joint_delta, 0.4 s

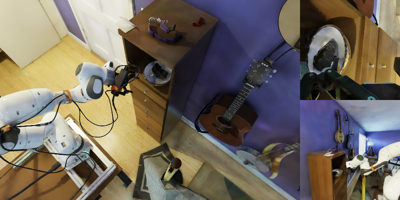R joints -9 -37 1 -158 -53 157 -54, 475 -85 365, 61 -40 -69, -78 -16 -61, 86. Camera 108 -554 1327, 33 31 -89, 69 -72 0

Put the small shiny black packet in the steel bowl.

R515487488497523483469501
